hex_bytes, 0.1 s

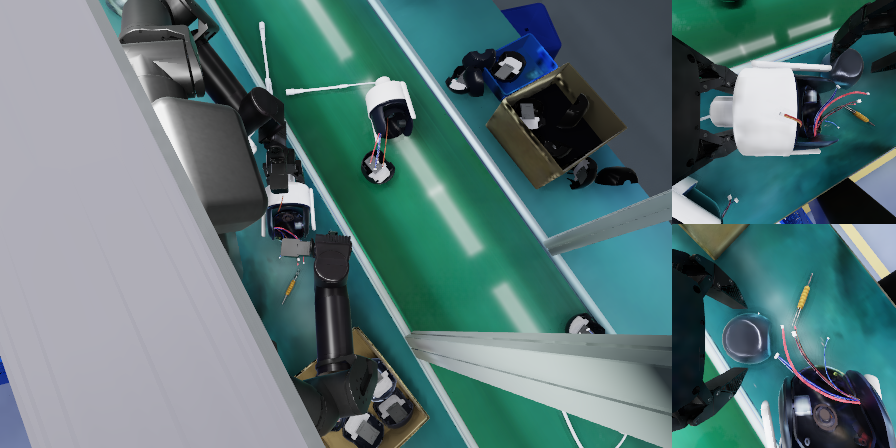R -15 1176 174, 0 100 0, 8 0 100, 103. L -151 1159 407, 2 98 -22, -100 0 -8, 61. Camera 1206, 0 97 24, 100 0 0

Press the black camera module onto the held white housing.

7FB7FB81680080080001F800800800800800800CD5
